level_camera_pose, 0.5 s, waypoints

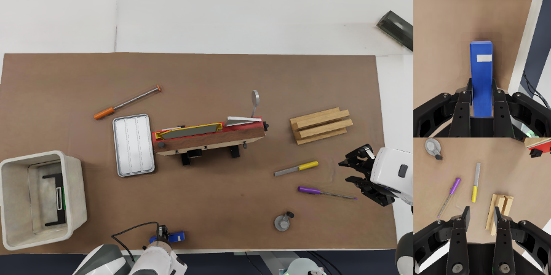R 373 551 -11, -3 100 8, -40 -9 91, 39. L -126 860 -267, 0 100 -2, 15 -2 -99, 27. Camera 885, 2 99 13, 100 -3 0
R593638247497600508460491591039 L469715183500600498515498401027

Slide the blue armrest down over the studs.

R593638247496600508460491591040 L469702183500600499514499401000
